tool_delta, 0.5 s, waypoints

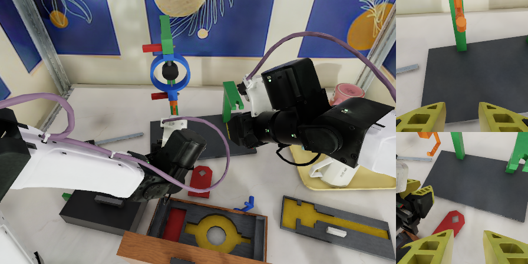R 84 382 390, -41 63 66, 89 10 45, 24. L -70 496 446, -6 43 90, 100 8 2, 27. Camera 606, -1 71 70, 100 1 0

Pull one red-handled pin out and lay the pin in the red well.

R573450502511528532501 L557501511509541487498
